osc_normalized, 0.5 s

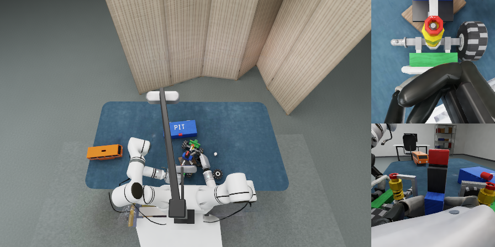R 277 -41 83, 29 95 -15, 96 -29 1, 31, tips -1 94 125, -16 122 152, -14 79 81, -30 80 71, -46 83 61. L 164 51 58, 30 -17 -94, -48 -88 1, 25, tips 0 92 122, 21 117 147, 18 80 81, 34 81 71, 54 79 71. Camera -100 -13 1288, 48 0 -88, -2 -100 -1

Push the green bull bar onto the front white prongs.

[0.001, -0.002, 0.000, 0.000, 0.000, 0.000, 1.00, 0.000, 0.000, 0.000, 0.000, 0.000, 0.000, 0.000, 0.000, 0.000, 0.000, 0.000, 0.000, 0.000, 0.000, 0.000, 0.015, -0.005, 0.004, 0.000, 0.000, 0.000, 1.00, 0.000, 0.000, 0.000, 0.000, 0.000, 0.000, 0.000, 0.000, 0.000, 0.000, 0.000, 0.000, 0.000, 0.000, 0.000]
